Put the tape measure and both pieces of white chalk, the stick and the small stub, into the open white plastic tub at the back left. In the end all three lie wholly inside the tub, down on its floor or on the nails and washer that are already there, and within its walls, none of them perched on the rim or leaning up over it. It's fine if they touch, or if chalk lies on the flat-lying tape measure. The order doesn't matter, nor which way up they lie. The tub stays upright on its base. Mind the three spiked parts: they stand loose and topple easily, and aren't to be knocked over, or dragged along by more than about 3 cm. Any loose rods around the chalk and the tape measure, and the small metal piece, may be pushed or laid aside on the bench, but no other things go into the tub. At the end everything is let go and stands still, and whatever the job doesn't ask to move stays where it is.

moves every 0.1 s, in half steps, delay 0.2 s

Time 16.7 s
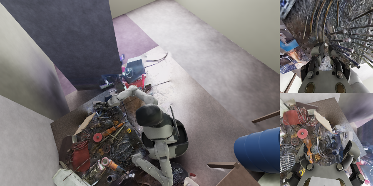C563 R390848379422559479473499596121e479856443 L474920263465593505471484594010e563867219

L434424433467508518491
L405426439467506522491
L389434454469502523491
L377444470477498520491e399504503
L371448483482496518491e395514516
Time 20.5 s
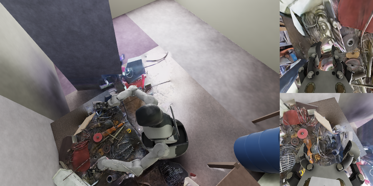C563 R390848379422559479473499596121e479856443 L390905237458588478454500589030e495861243

L578446577507506472513
L578452577506504474500
L578462588505506476500
L576468592505506480500
L576480592502504486500
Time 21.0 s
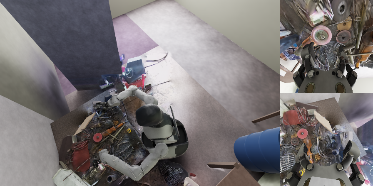C563 R390848379422559479473499596121e479856443 L413891264485599494457499590074e494833234

L542490560501504494500
L557490563496500494500e510342554
L576492583495498496500e513346570
L590496603495502497500e514362582
L599506612494502504500e516382587
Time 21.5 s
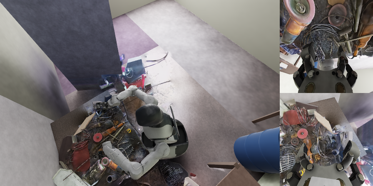C563 R390848379422559479473499596121e479856443 L427888284495600500462498592074e493809239

L599514614492504507500e514408587
L598524611489504513500e505436582
L591530606488506516500
L584536602488508521500
L580540602491508524500
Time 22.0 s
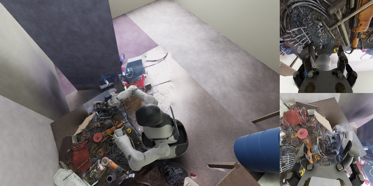C563 R390848379422559479473499596121e479856443 L445890309490599497462499593074e495789256

L574550591489508523500e513466653
L567558578488508525500e515486658
L546560551487506523500
L540562541491504514500
L521552526497502507500e471552537
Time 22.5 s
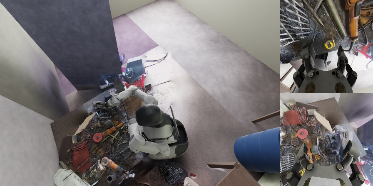C563 R390848379422559479473499596121e479856443 L463902333468594490466499594074e495784287

L514542513e462556502
L508524506
L505508504
hold
hold
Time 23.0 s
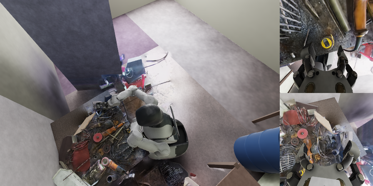C563 R390848379422559479473499596121e479856443 L469914339462592487467500595074e490794297

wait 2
L500512500499502502500
L500526500
L499538497e470552488
L497542496e462564477
L503540499
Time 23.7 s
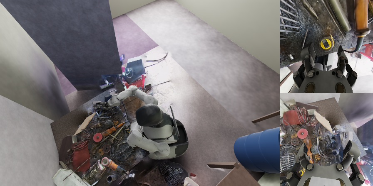C563 R390848379422559479473499596121e479856443 L468917339461591487469500595074e489796297

L503532499
L498518499e483538481
L501512498e480540473
L504508502501498498461
L504502502501498498461
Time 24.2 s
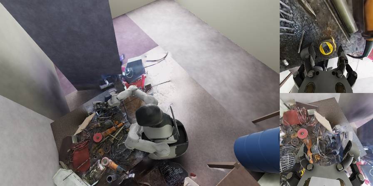C563 R390848379422559479473499596121e479856443 L467924339461591487469500595074e483807294

L499498502500500500473
L499498502500500500477
L500500500500500500477
L502500501500500500477
L502486501
L500472500
L496456500e501482474
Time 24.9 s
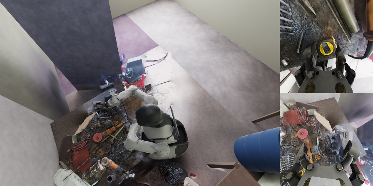C563 R390848379422559479473499596121e479856443 L468924339462591486468501595059e482809292

L496450500e503480470
L498470504
L497488501
hold
hold
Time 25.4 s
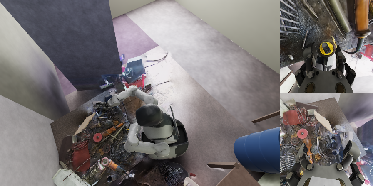C563 R390848379422559479473499596121e479856443 L468916339462591487468500595059e483805288

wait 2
L495474493
L488450488501498503490
L462430464503498508490
L444422440504498511490
L429430422506496512490
L424440413506496510490e539452410
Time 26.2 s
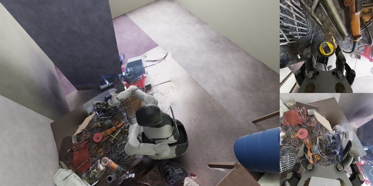C563 R390848379422559479473499596121e479856443 L463906334459590487468499595059e485799280

L422454403503494508490e544458417
L418456399502494510490
L419466397505492504490
L420470395505492503490e541490429
L420476395504492502490e539484450
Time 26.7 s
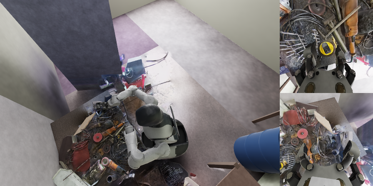C563 R390848379422559479473499596121e479856443 L443892311452587489466493594059e494790257

L419474390501492503490
L419480390503490499490
L421484391504490497490
L419488386503490499490e507492499
L422494385502488496490e498496508
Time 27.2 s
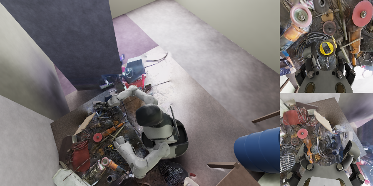C563 R390848379422559479473499596121e479856443 L424886286453588490461490592059e501790243

L425500380498488495490
L425508384498488495490
L433528386497486492490
L436540387496486489490
L446566394494484488490
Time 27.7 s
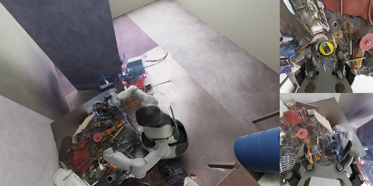C563 R390848379422559479473499596121e479856443 L404886258458590487452490587059e498794244

L454584402494484490490
L468602427493486492490e453608515
L477610442492488494490e462614515
L486602473498494495490
L490590484499496497490
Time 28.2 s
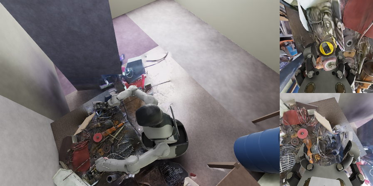C563 R390848379422559479473499596121e479856443 L392903234467592478441498581059e486813249

L492564489
L498548495
L498524499501500498514
L499510502501500498514
L499502502498502499511
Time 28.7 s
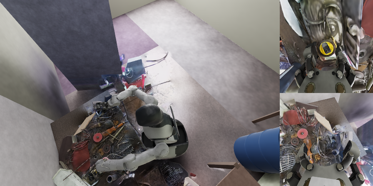C563 R390848379422559479473499596121e479856443 L390920231469592476439500579060e482830253

L502504501
L502504501
hold
L502504501
hold
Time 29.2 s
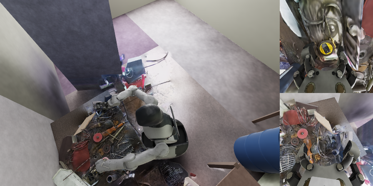C563 R390848379422559479473499596121e479856443 L389921231469592476439500579071e482832254

hold
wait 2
L505480503496498503500
L510458507496498505500
L505422507489500515500
L501398503482500523500
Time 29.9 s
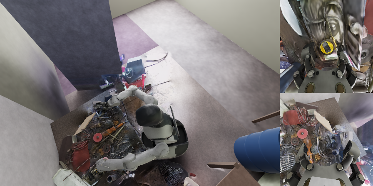C563 R390848379422559479473499596121e479856443 L391920231469591474439502579071e483828252

L498398508485502526500
L497406507488504525500e539444456
L499428506491502518500e531462468
L498440508494500513500
L499466506497500507500
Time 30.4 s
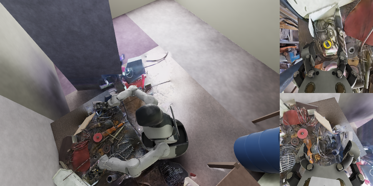C563 R390848379422559479473499596121e479856443 L391898231453580462439501579071e490810243

L499486502
hold
hold
L498496499
L498496499
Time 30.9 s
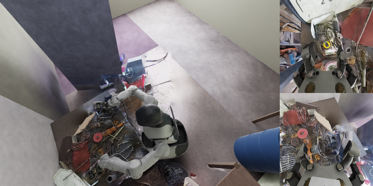C563 R390848379422559479473499596121e479856443 L391893232449577461439500579071e492807241

hold
hold
hold
hold
hold
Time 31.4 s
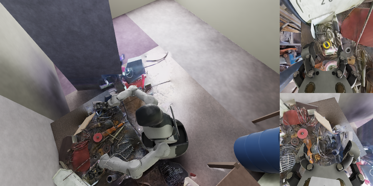C563 R390848379422559479473499596121e479856443 L391892232449577461439500579071e492807241

hold
hold
hold
hold
hold
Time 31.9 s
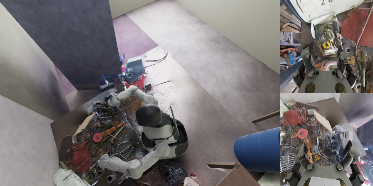C563 R390848379422559479473499596121e479856443 L391892231449576461439500579071e492807241

done
